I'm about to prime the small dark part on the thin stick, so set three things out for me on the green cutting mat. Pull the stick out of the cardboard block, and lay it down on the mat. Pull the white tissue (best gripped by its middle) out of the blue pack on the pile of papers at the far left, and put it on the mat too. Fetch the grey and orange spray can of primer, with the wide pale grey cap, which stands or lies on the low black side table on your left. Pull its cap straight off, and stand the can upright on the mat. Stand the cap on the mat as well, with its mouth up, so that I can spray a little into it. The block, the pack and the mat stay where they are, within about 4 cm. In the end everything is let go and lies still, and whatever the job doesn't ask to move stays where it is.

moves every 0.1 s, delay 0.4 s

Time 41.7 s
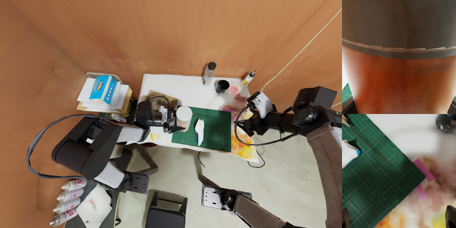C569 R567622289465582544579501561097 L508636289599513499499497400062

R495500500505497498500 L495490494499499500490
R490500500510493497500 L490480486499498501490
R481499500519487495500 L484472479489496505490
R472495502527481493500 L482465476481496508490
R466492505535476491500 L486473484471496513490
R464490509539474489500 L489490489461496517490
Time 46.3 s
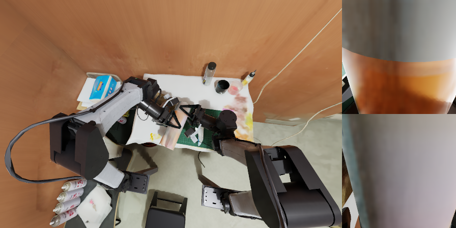C569 R503626299412507548491400498086 L498626280571554456548416476062

R501497504
R501498502
hold
hold
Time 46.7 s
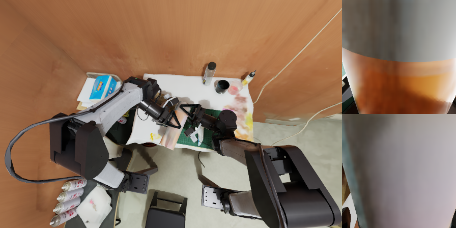C569 R503625300413506549492400498086 L498626280571554456548416475062

R500500500500500500494
R500500500500500500494
R500500500500500500489
R500500500500500500489
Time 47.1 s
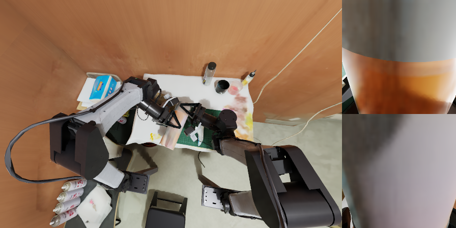C569 R503625301413506550492400498086 L498626280572554456548416475062

R500500500500500500489
R500500500500500500489
R500501499500500500489
R500502499499500500489
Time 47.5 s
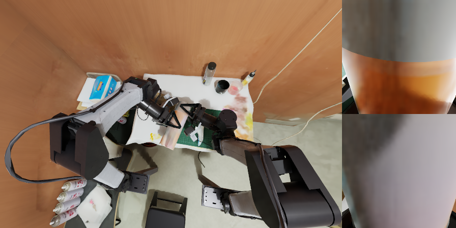C569 R503625301413506550492400498072 L498626280572554456548416475062

R500502499499500500489
R500502499499500500494
R500503499499500499494
R508499510501506499494 L496502490495501504490
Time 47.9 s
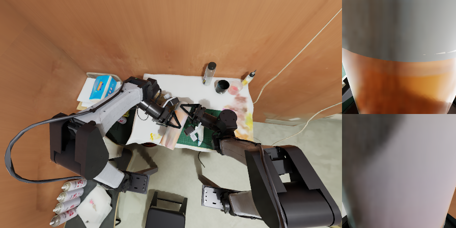C569 R503624301413505550492400497065 L498626280572554456548416475062

R516496520502512499504 L492503480491502508490
R523493530504518499500 L488505471486503511490
R529490539506524498500 L484506463481503514490
R535487548507529498500 L481507456478504517490
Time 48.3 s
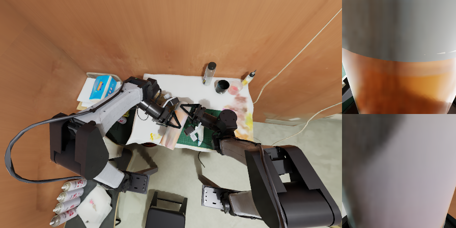C569 R503624301413505550492400497065 L498626280571554456548416475062

R542484556509534498500 L478507449474504520490
R540484555509529498500 L480505452478504517490
R538482554509524499500 L482502457482504514490
R521480535508507500500 L487498474492501507490
R501489514504490501500 L494494494505499499490
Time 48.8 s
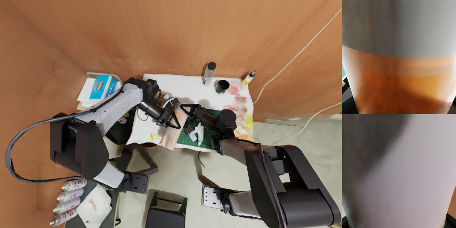C569 R503626301414507550492400500065 L497628279571554455549416477062

R492503502498482501500 L499492504512497493490
R488510496495478500500 L502491509515497491490
R492507493496483500500 L502494509511497493490
R495503493498489500500 L502495507506498494490
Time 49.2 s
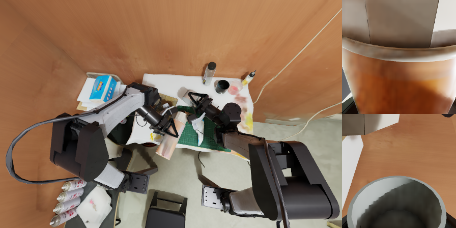C569 R513622316425504566490401495065 L494629270565554447555418484062

R497503494499493500500 L502496503502498496490
R499502496500496500500 L502496501501499497490
R500501498 L501496500500499497490
L501495500500499497490
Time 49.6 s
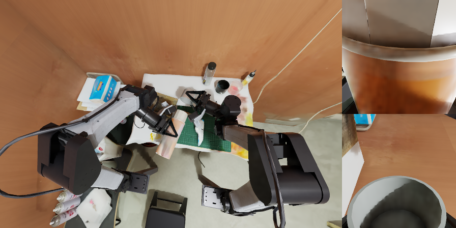C569 R510623316415506553492400498065 L494628272569556454551418474062

L501495499
L501496499
L500497499
hold
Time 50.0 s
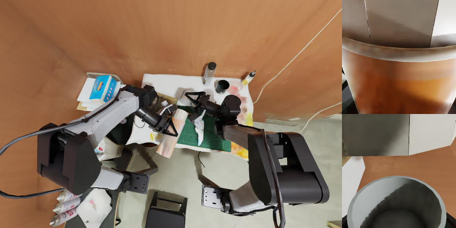C569 R509624314414506550492400499065 L494628272570556455549417474062

hold
hold
hold
R506501497495502502500 L501501502505500498490
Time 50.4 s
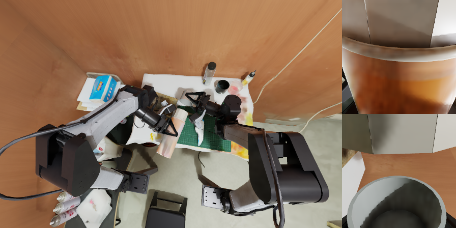C569 R509624314413506549492400498065 L495627272571554455548416474062

R512503494490503505500 L503501505511500495490
R522505486480506510500 L505502509521499490490
R528507478473508515500 L507502514528498486490
R533505473468509519500 L507503520535497482490
R535501472467510522500 L509504528539497480490
R536501472467511524500 L509505534543496478490
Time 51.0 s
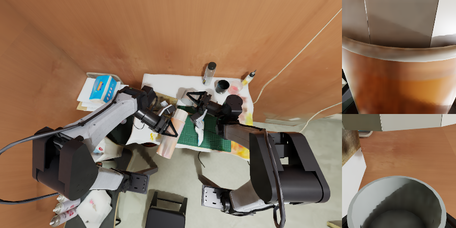C569 R513626314415507552495400505065 L494627272573555459545417468062

R535504470467511525500 L509505538545496477490
R534506470467511526500 L512500541547497477490
R533507470467511527500 L516493544550498477490
R530509470468511528500 L524483544553501477490
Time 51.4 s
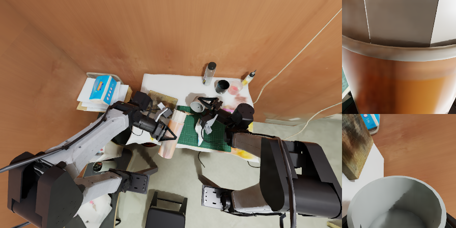C569 R526630307421511560516408537065 L494631272582552478534424445062

R527513470467511529500 L530476543555503477490
R522518470467511530500 L535474540554505478490
R520519471468511530500 L538475536554505479490
R517523472469511531500 L532486529547504481490
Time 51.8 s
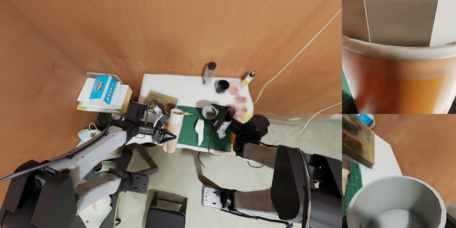C569 R539634300428513568544432559065 L495637278591542497524443422062

R515527473470511531500 L525496526541501484490
R508532478475508526500 L516501522532498488490
R502533483481505521500 L509505519523494493490
R497525489490502513500 L504504517514491497490
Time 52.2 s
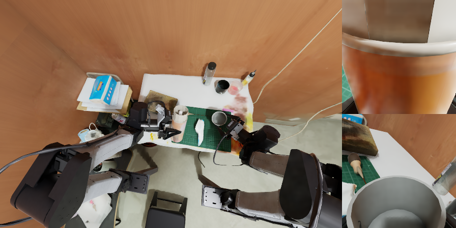C569 R549639292435516575568466566065 L504635284597525502509471405062

R496517492496500507500 L503504516509490499490
R496504495 L503503516507490500490
R496500495 L503503516506491500490
R496500496 L503504516505491500490
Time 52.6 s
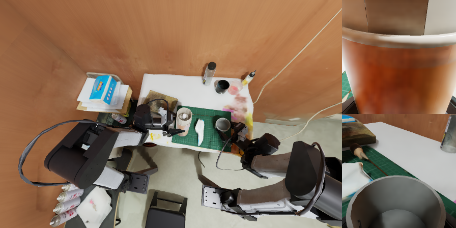C569 R553650288438520576577497563065 L507635286599514500501490401062

R496500495 L503503516505491500490
R496500495 L502503515504491501490
R496500495 L501503514503492501490
R496500496 L500503513502493501490
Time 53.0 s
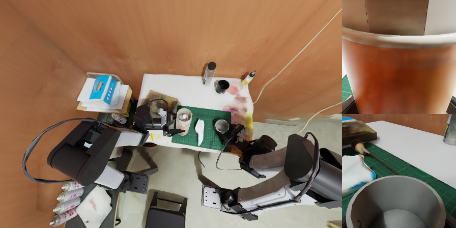C569 R553653287438518576577500563065 L507635286599513501502494400062

R497500497 L500502512501493501490
R498500498 L500502510501494501490
L499502508500495501490
L499502506500497501490
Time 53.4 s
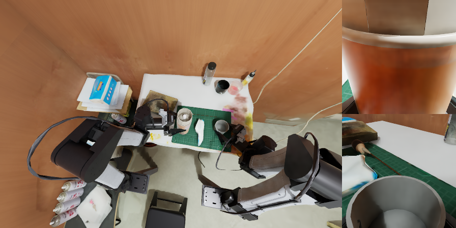C569 R552653287438518576577501563065 L508635287599512504504497400062

L499502503
L500502502
L500502501
L500502501
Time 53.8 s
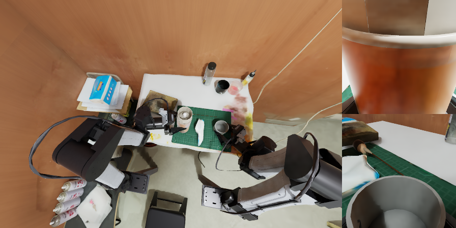C569 R552653286438518576577501563065 L508635289599512508508497400062

L499502501
L500502500
L500502499
L500502499
L499502499
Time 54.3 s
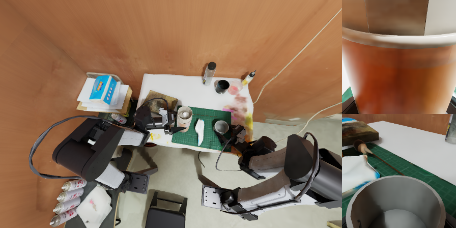C569 R552653286437518576577501563065 L508635290599512509509497400062

L500502499
L500502499
R500500500500500500525 L500502499499500501537
R500500500500500500525 L499502500499500501537
R500500501500500500516 L500501499499500500531
L501494496501503498500
L502491495503504497500
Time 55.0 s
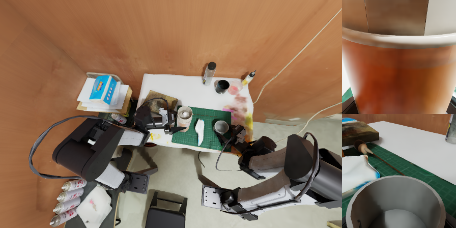C569 R552653286437518576577502564073 L508636290599513509510498400066

R501499501 L501491495503504497500
R501499501 L501491496503503497500
R503488499 L488490496502499498500
R504476497 L474490496502495499500
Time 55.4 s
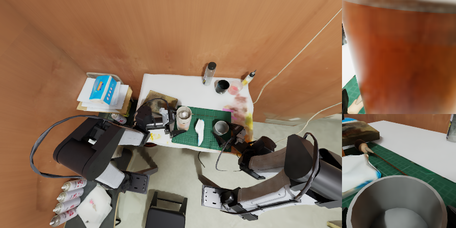C569 R552653286437518576577503563088 L507639291598516512513495401097

R508460491498500496500 L456485494501493501500
R511454484493499494500 L446479495502493504500
R511460478486499493500 L453481493502496505500
R510472473478499494500 L463490489499499505500
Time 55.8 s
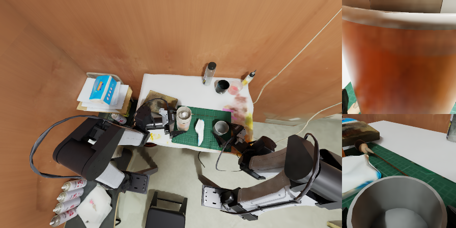C569 R552650286438518576578502563088 L505637290598515512513496401097

R505484470475499496500 L481507485493502505500
R504484469476499495500 L492514486491503503500
R499489473481499496500 L498511490493502502500
R495497477485498498500 L499506494496501501500
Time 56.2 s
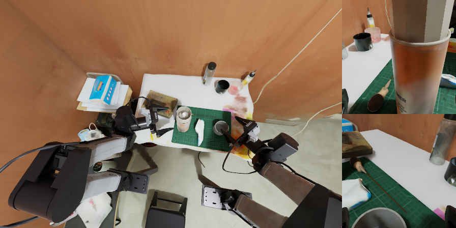C569 R558634285441523577578492562088 L489626292596514524523506403097

R491508482488498501500 L499504496497501501500
R494508488492499501500 L499503496
R498503495496499500500 L499502497
R500500498
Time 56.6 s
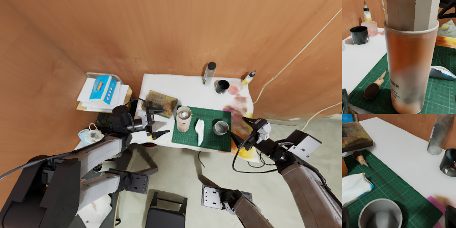C569 R560628281443537573578496563088 L487629289596518521521501402097

R501499499
R502499500
R502499500
hold
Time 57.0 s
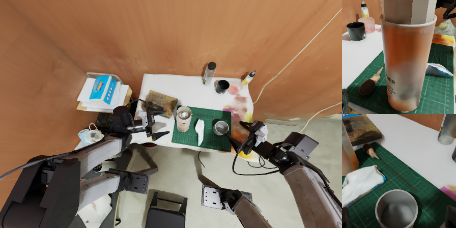C569 R558630278441540570577501564088 L487630288596519519520498402097

hold
hold
hold
hold
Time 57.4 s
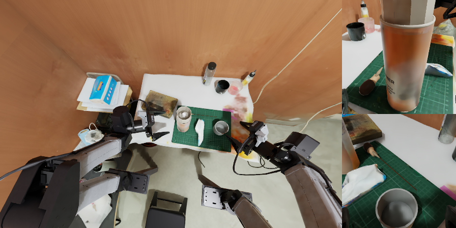C569 R559630278442541570577501564088 L487630288596519519520499402097

hold
hold
hold
hold
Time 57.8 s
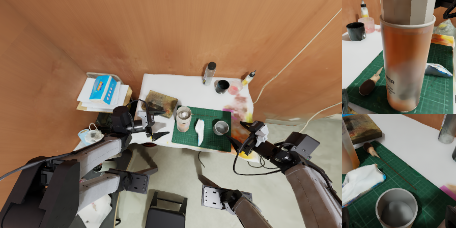C569 R559630278442541570577501564088 L487630288596519519520499402097

hold
hold
hold
hold
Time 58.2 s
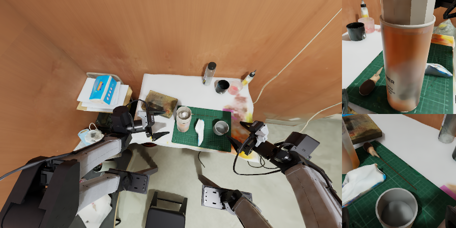C569 R559630278442541570577501564088 L487630288596519519520499402097

done
